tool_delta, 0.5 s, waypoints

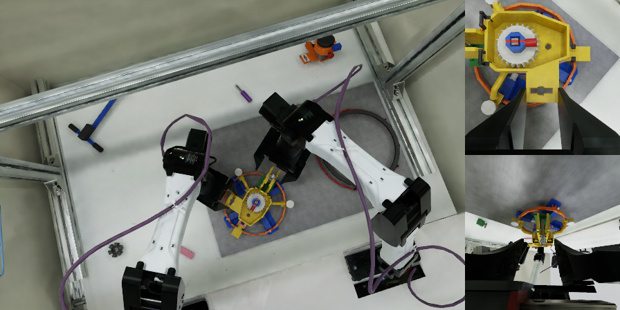R 103 831 115, -13 97 -21, 85 0 -53, 69. L -13 852 46, 30 94 -17, -53 1 -85, 37. Camera 956, 0 98 19, 100 0 0

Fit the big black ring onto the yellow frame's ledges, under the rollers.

R532528474501520488467 L500500501500500500463
